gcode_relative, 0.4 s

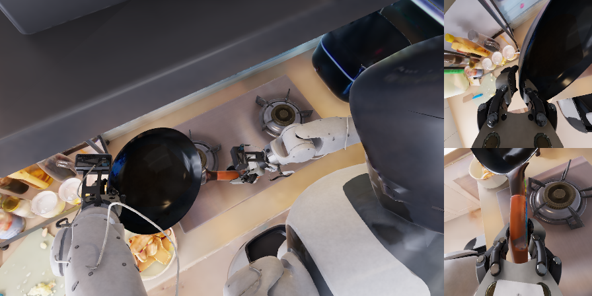R 309 121 110, 15 83 -54, 94 -29 -18, 33. L 375 445 316, 67 -4 -74, -36 -89 -28, 3. Camera 86 281 968, 35 -20 -92, -49 -87 0

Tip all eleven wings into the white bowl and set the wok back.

T1 G91 G1 X-3.5 Y-11.6 Z0.1 A0.1 B4.4 C-1.3 S0.0
T2 G91 G1 X19.0 Y-12.6 Z-7.0 A0.0 B4.4 C-1.1 S0.0
